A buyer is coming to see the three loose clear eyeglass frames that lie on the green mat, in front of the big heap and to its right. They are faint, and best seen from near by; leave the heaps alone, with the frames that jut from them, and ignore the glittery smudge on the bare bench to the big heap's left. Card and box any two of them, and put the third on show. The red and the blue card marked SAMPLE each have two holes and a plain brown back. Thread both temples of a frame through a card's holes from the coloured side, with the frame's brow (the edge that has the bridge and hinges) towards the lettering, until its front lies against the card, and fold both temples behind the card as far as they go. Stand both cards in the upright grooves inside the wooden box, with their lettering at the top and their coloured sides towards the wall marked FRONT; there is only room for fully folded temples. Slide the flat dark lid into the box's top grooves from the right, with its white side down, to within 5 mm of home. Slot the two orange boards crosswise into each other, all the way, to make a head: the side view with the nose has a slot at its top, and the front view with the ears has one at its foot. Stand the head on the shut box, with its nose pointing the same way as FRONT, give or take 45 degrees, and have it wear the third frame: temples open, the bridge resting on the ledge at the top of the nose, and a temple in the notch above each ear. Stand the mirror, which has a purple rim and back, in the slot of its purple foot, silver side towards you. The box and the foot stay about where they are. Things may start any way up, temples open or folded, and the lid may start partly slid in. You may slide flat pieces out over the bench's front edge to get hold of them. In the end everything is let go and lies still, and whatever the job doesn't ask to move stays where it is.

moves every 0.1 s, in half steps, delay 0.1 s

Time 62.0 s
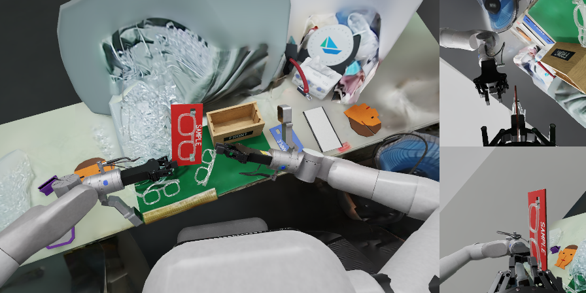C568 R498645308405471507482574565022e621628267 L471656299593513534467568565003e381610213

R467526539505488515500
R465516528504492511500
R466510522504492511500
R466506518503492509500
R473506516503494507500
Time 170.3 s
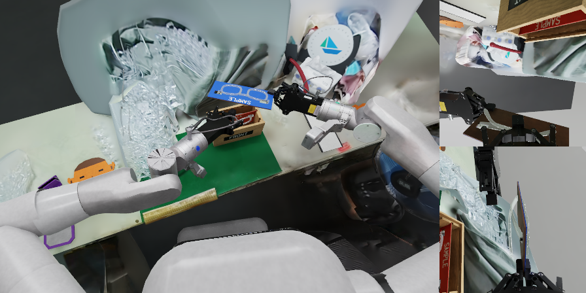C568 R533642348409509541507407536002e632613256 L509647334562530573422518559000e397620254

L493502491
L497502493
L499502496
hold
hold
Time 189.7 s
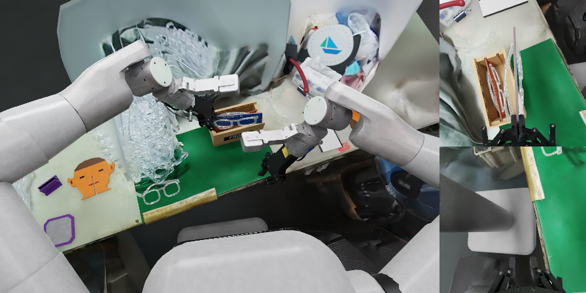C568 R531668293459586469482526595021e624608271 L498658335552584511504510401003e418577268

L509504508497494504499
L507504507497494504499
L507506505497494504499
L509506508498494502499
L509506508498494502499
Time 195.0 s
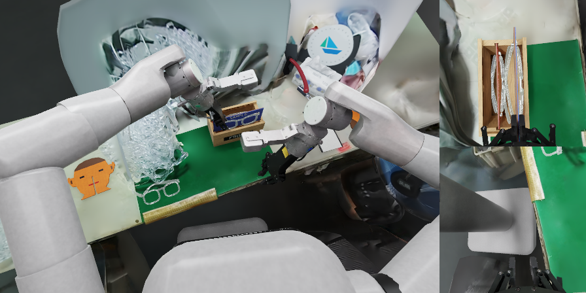C568 R531668293459586469482526595021e624608271 L504672341538592511528500404003e432583277

L500506500
hold
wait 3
L498510500
L498518500500502502499
L498526500
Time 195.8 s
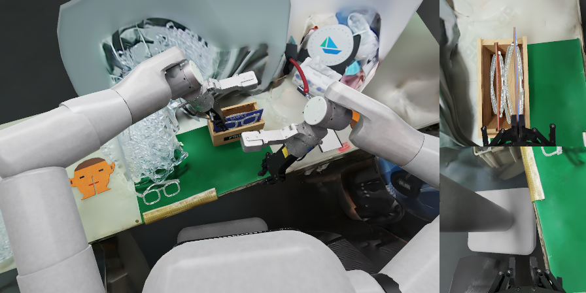C568 R531668293459586469482526595021e624608271 L504674341538592511528500404003e432584278

L500526500
L500524498
L500520498
L500518500
L500516500
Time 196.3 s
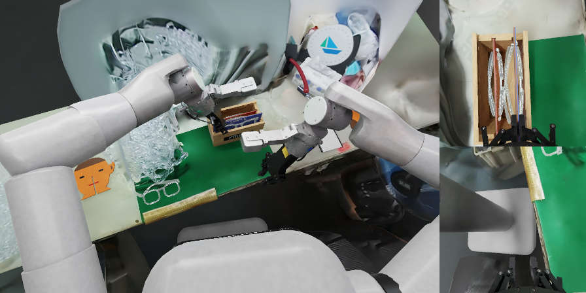C568 R531668293459586469482526595021e624608271 L504680341538592511528500404003e433586279

L498516500
L498514500
L500512500
L500512500
L500510500e494514501
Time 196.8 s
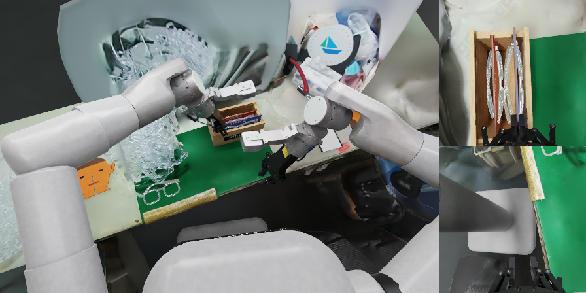C568 R531668293459586469482526595021e624608271 L504683341538592511528500404003e433589279

L498508500e494514501
L500508500
L498510500
L500510500
L500510500
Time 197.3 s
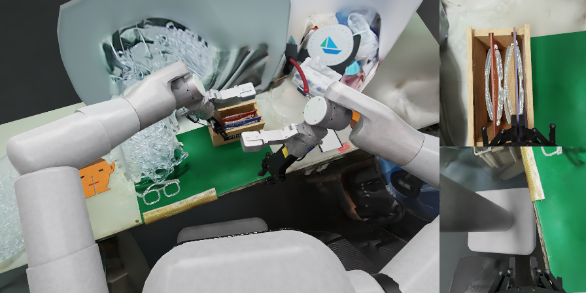C568 R531668293459586469482526595021e624608271 L504685341537592511528500404003e433591280

L500510500
L498510500
L498510500
L500508500
L500506500
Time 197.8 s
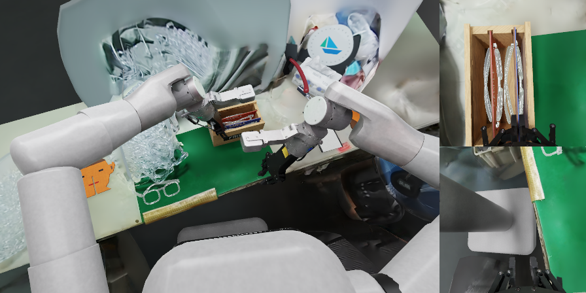C568 R531668293459586469482526595021e624608271 L504687341538592511528500404003e433592280

hold
hold
hold
hold
L500500500500500500514
L500500500500500500508
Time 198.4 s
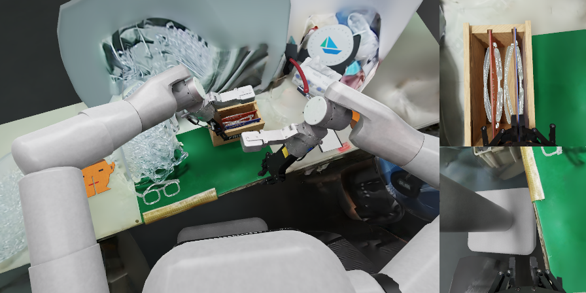C568 R531668293459586469482526595021e624608271 L504688341537592511528500404004e433592280

L500500500500500500506
hold
hold
hold
L498488500
L496476499
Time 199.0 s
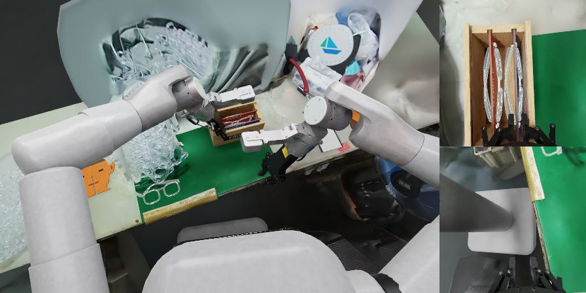C568 R531668293459586469482526595021e624608271 L504687341537592511528500404010e433592280

L496474499
L498472500
L498470498
L498466500
L496466499
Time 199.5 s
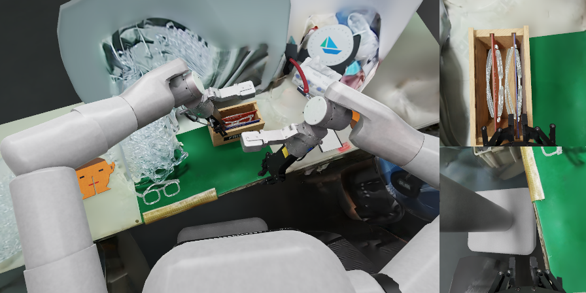C568 R531668293459586469482526595021e624608271 L503681341537592511527500404010e432588279

L496466499
L498474500
L498486500
L498494498
L500496498
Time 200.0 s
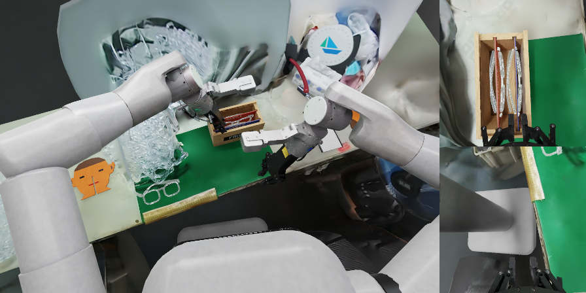C568 R531668292459586469482526595021e625608270 L502676341537592511527500404010e431586278

hold
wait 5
R521510518504514503529
R544518536510528504529
R538516525506522501519
R539516521504522503500
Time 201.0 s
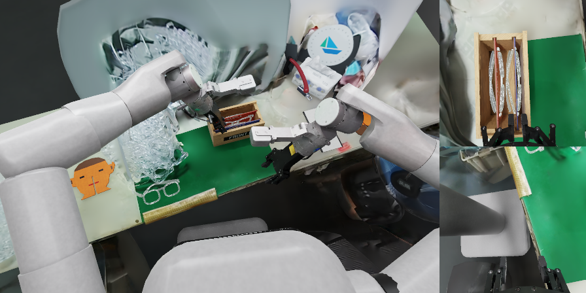C568 R536671298455586478493521597049e629607264 L503676341537592511528500404010e431586278

R545520532507528505500
R541518523506522501500
R541518521506522503500
R545520532509528506500
R543518524504522501500
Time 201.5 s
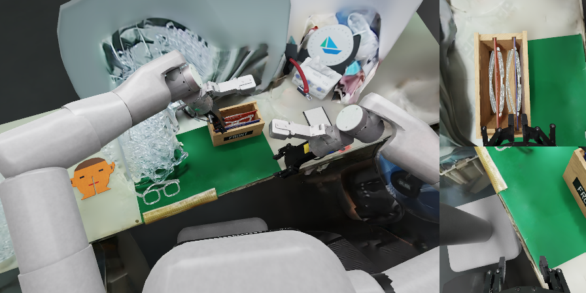C568 R546674306447585496514514598049e634604254 L503676341537592511528500404010e431586278

R541518521504522501500
R547520535507530505500
R541518519504520503500
R543520520504520501500
R547522535510528504500
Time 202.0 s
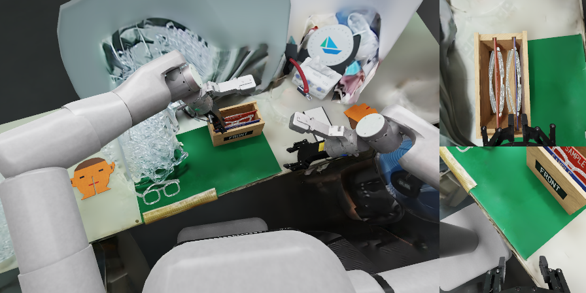C568 R554678313445583510532509594049e637600245 L503676341537592511528500404010e431586278

R541518521504522501500
R541520519504522503500
R547520535509530506500
R543520522504522501500
R541520519504520501500
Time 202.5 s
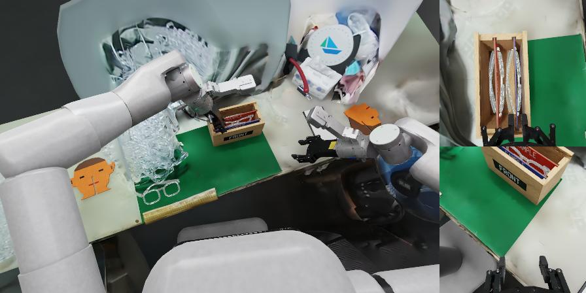C568 R565682320447580528552505585049e638597240 L503676341537592511528500404010e431586278

R547522535509528506500
R541520519504520503500
R541520519504522503500
R549520535508530503500
R539522519504520501500
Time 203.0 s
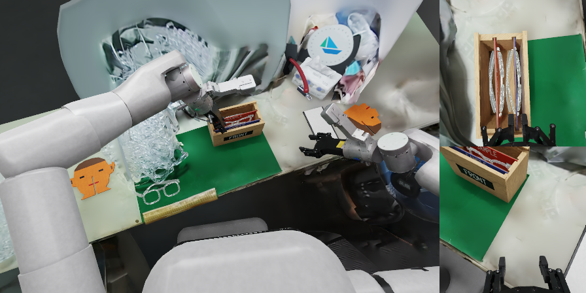C568 R575685329452575545570501572049e638595238 L503676341537592511528500404010e431586278

R537520521506520503500
R549522533509528506500
R539520519504520503500
R535520520504520503500
R543522534509528506500
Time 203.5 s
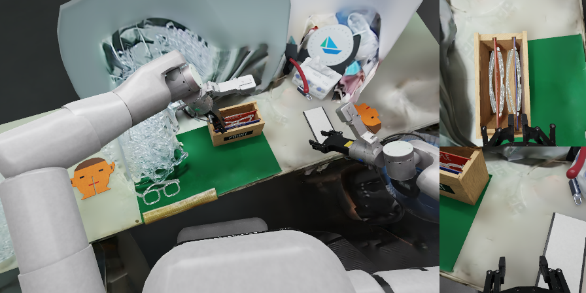C568 R585689336460570559582499557049e638596238 L503676341537592511528500404010e431586278

R533522520504520503500
R528520515502516502500
R530516526506520503500
R534520524506520503500
R516516511502510502500
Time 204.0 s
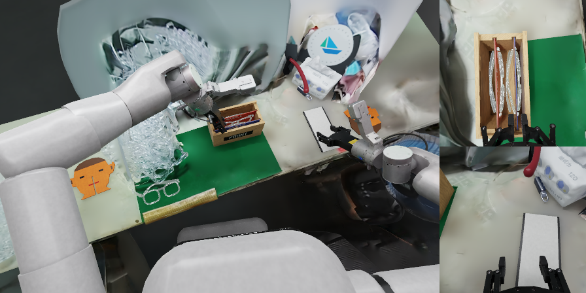C568 R594692342470565569592499540049e638598240 L503676341537592511528500404010e431586278

R515514509502510502500
R514510511504512503500
R515512509502510500500
R511512508502508500500
R509510508502506502500
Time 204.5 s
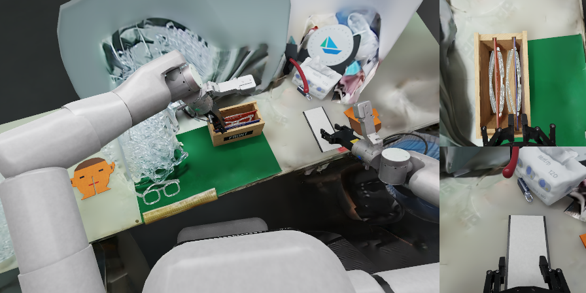C568 R599694345476563574595499532049e637599242 L503676341537592511528500404010e431586278

R509510506502506502500
R511508506502506502500
R509510506500506502500
R505508505
R500506502
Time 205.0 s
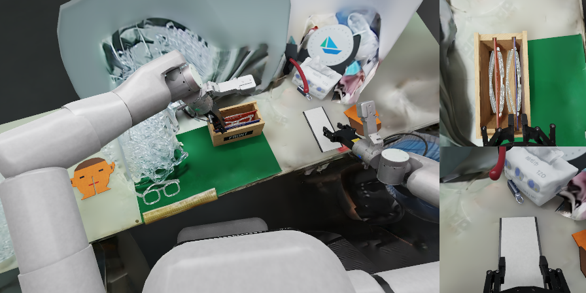C568 R601695347479562576596500527049e637600243 L503676341537592511528500404010e431586278

R498504500
R498504498
R498504498
R498502500
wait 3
R489506527496502497500
R480514555490502496500
R472506566492498499500
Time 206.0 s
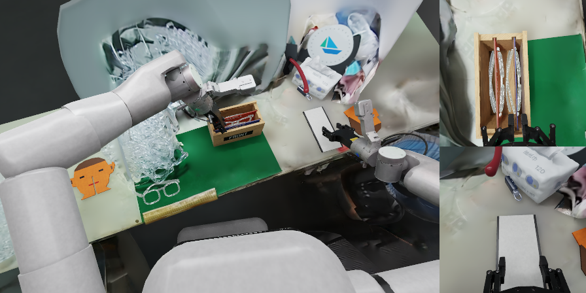C568 R600698351481566573597500526049e636603247 L503676341537592511528500404010e431586278

R474504570492498499500
R474508570490500498500
R472506568492500499500
R472506568492500499500
R473508572490500496500
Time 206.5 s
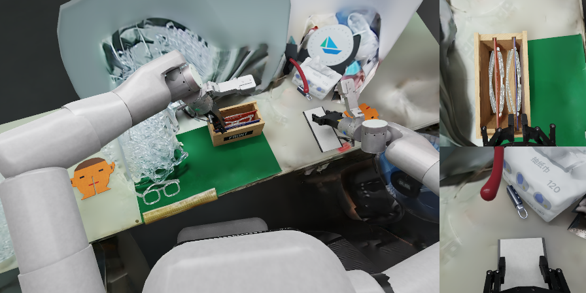C568 R595702366482573566596500526049e630612259 L503676341537592511528500404010e431586278

R472504570492500497500
R477516553
R484532536498500500500
R493534515
R495524503
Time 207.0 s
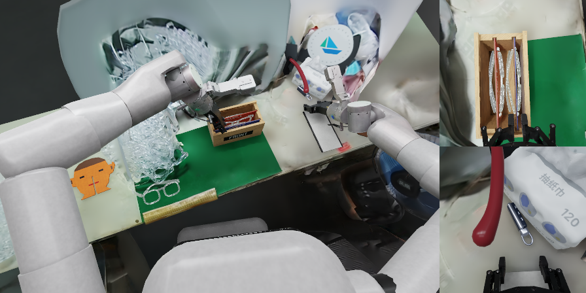C568 R591707377483576562597500526049e624618269 L503676341537592511528500404010e431586278

R501514496
R503510492
R507506485
R508504477
R516504464
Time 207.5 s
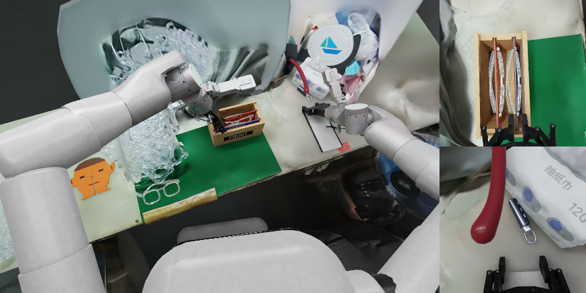C568 R591709375483576563596500526049e624618268 L503676341537592511528500404010e431586278

R520504455
R525504448
R523506447
R522506455
R516506464
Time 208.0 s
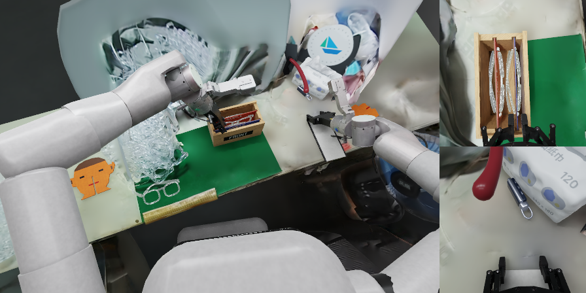C568 R594709365483576563596500526049e629615262 L503676341537592511528500404010e431586278

R515504472
R513504474
R508488487
R504470501
R509456481500500500477
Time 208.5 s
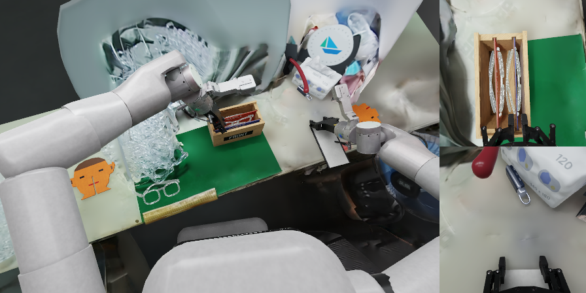C568 R596708361483577561596500526049e632612257 L503676341537592511528500404010e431586278

R519454459502500500477
R525468452500500498484
R526476446
R525478435
R530482432
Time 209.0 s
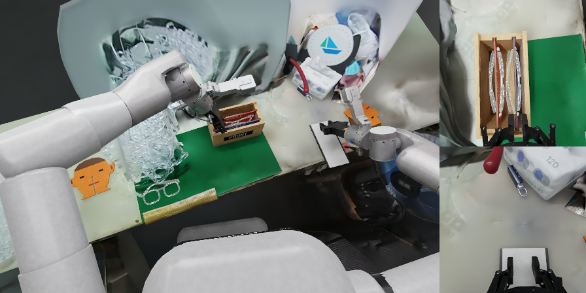C568 R599699349483577562596500527027e635604249 L503676341537592511528500404010e431586278

R525488452
R519490461
R516488464
R516490464
R513492470
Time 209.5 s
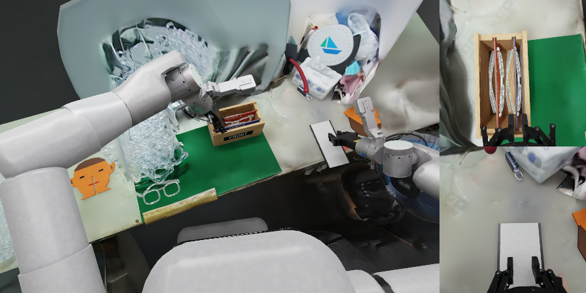C568 R604696339483577562596500527027e638597240 L503676341537592511528500404010e431586278

R510494475
R509494481
R509494483
R507496483
R507496483
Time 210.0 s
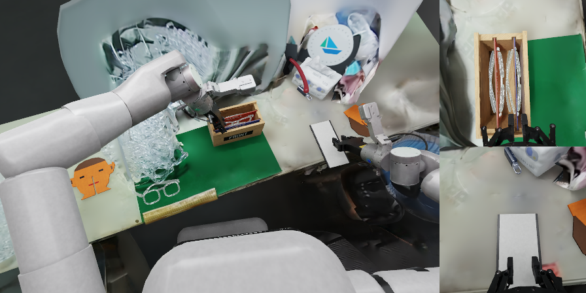C568 R605695335483577562596500527027e638594236 L503676341537592511528500404010e431586278

R507496485
R506496491
R503498494
hold
hold
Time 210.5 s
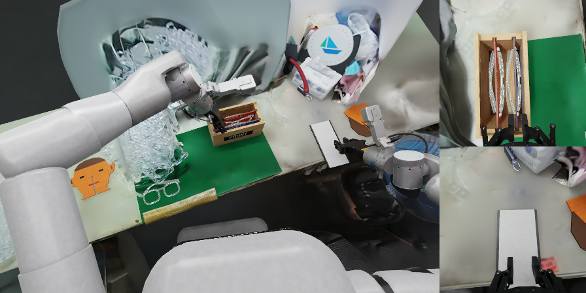C568 R606695333483577562596500527027e638594236 L503676341537592511528500404010e431586278

hold
R494512525500500500540
R485526550500500500540
R474530569502498502530
R480516543502498502511
R482516544
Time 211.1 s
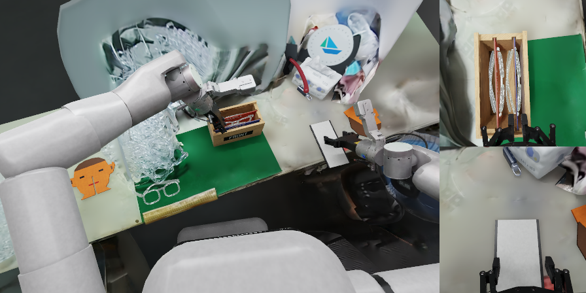C568 R603700342483577562596500527067e637600244 L503676341537592511528500404010e431586278

R482524556
R474528570
R472530570
R472528570
R470528570
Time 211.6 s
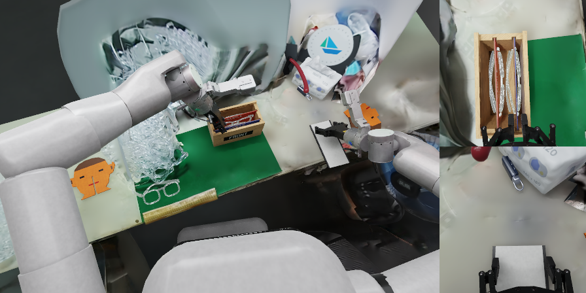C568 R599707356483577561596500527068e633609254 L503676341537592511528500404010e431586278

R480516545
R484528532
R488548532
R489550518
R500500500500500500500
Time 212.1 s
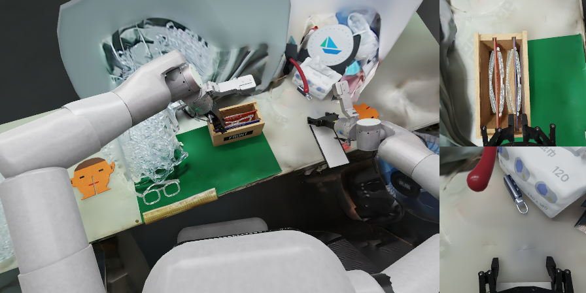C568 R597709367482574565596500526069e629614261 L503676341537592511528500404010e431586278

R500500500
R504508501
R494502501
R496494501
R500496502
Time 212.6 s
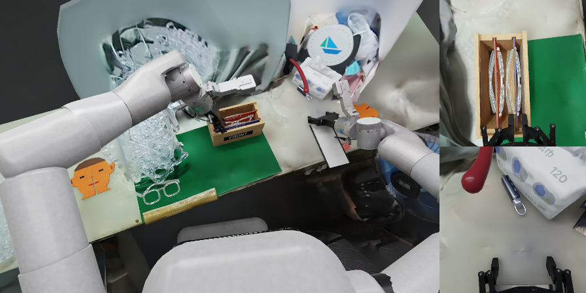C568 R597709366482575564596500527069e629615262 L503676341537592511528500404010e431586278

R502496502
R501496504
R501496504
R502496502
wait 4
R500476500502500500460
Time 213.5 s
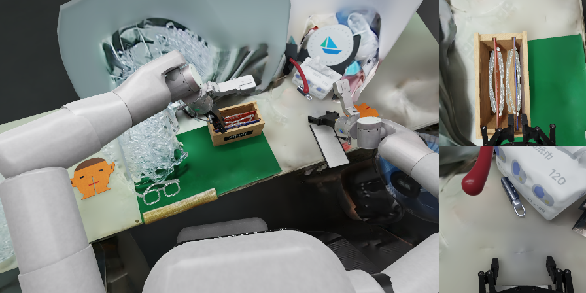C568 R597709366482575564596500527069e630614260 L503676341537592511528500404010e431586278

R500452498502500500460
R499450473500504512467
R497464447498508522486
R503484448497506516495
R504494442497506518500
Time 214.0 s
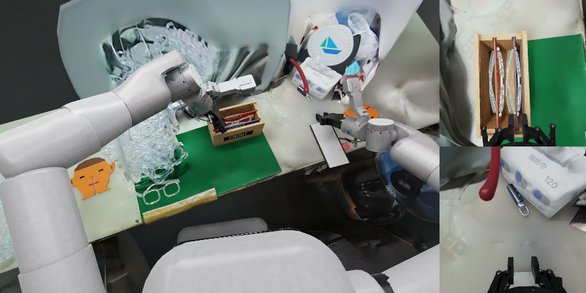C568 R596699359477573564597510523025e634608254 L503676341537592511528500404010e431586278

R498494433498508524500
R504500430496508522500
R503502427496506522500
R499498425496508524500
R502502429494508521500
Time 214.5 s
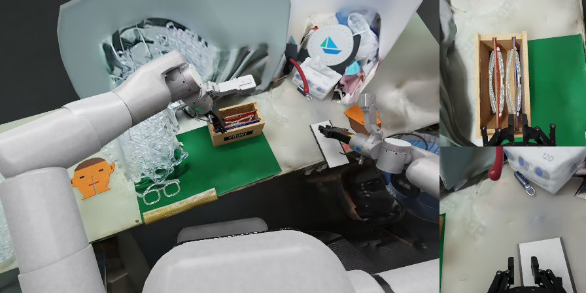C568 R594697344465567566593532517025e637601244 L503676341537592511528500404010e431586278

R502500431496508522500
R501498425498508526500
R501502433496506522500
R505504434496508522500
R503500427497512530500
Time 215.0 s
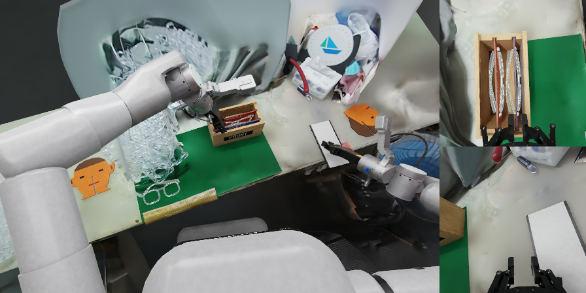C568 R593695329455558568585552511025e638594237 L503676341537592511528500404010e431586278

R506508444495508519500
R509510451497508518500
R507502450501512529500
R515516440500516533500
R517518448500516533500
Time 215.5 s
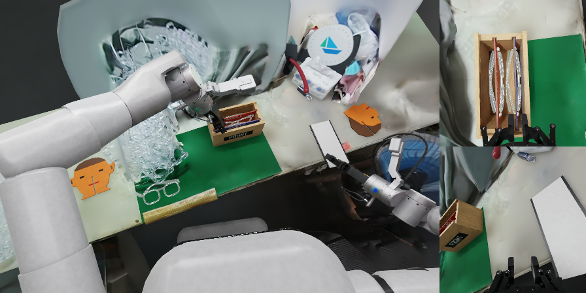C568 R595694316450545574569572503025e638593236 L503676341537592511528500404010e431586278

R512524455500516533500
R514524464501516531500
R514528468503516531500
R515528474503516531500
R518532481503516529500
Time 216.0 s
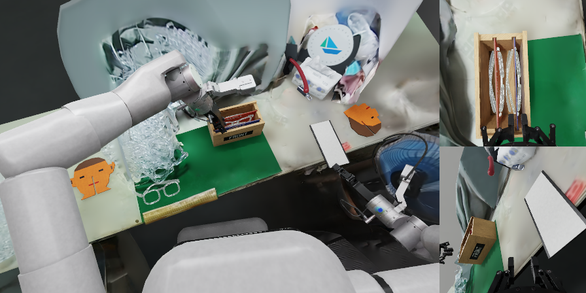C568 R599697310450527582545589498025e638601240 L503676341537592511528500404010e431586278

R512530478499512518500
R525538472499520526500e498568439
R541544473502528535500e494590418
R555550473505534539500e486606404
R565554475503538539500e478606403
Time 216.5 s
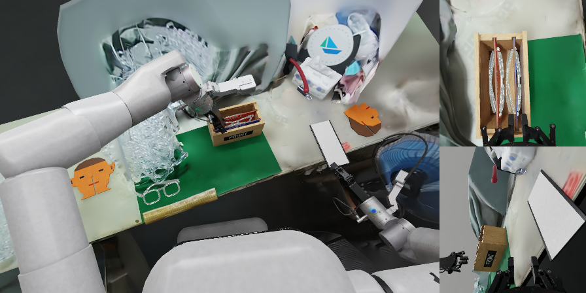C568 R600700312454512588526597500025e636613235 L503676341537592511528500404010e431586278

R553552473499530528500e473584422
R524532490502518521500
R513514498503510509500
R508510501503508507500
R510508504505508509500e481534468
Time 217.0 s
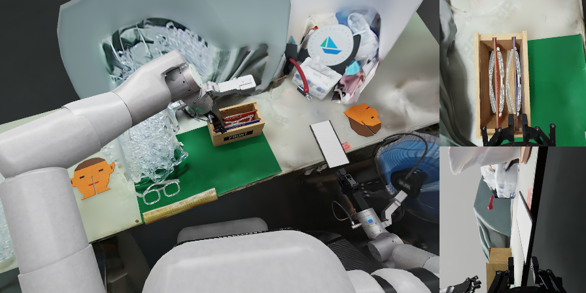C568 R607707310467505594510599498025e632629222 L503676341537592511528500404010e431586278

R510512504504508513500e474540461
R514516498502510513500
R513516498500510510500
R510510502503508509500
R504504503503504505500e481522478
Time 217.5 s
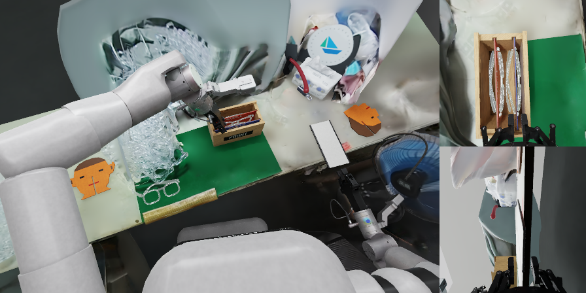C568 R610709311473500596500600501025e628635218 L503676341537592511528500404010e431586278

Re487514480
R505504497
R501506494
R501504496
R499502496
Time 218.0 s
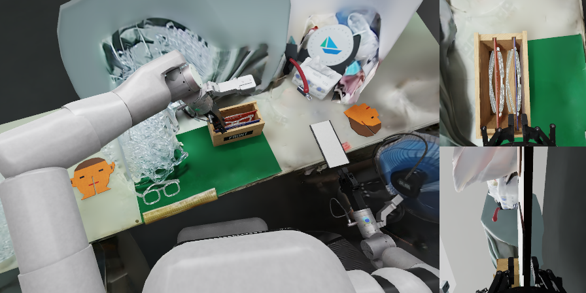C568 R610710311474499596500600501025e626638216 L503676341537592511528500404010e431586278

R499502496
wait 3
R496500522498500500500
R493502541
R494496535
R495496528e484518485
